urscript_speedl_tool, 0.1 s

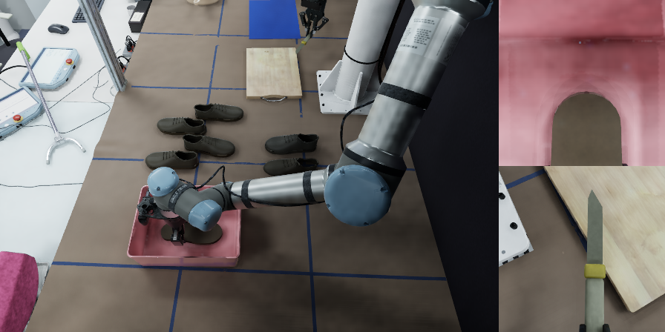R 272 929 1383, -13 97 -22, -87 0 50, 17. L -218 1012 448, 0 100 0, 1 0 100, 63. Camera 1031, 0 82 57, 100 1 0

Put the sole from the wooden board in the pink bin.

speedl(in_tool([0.000, 0.000, 0.000, 0.00, 0.00, 0.00]), a=5) # right
rq_move(254) # right
speedl(in_tool([0.008, 0.021, -0.013, 0.00, 0.00, 0.00]), a=5) # left
rq_move(29) # left
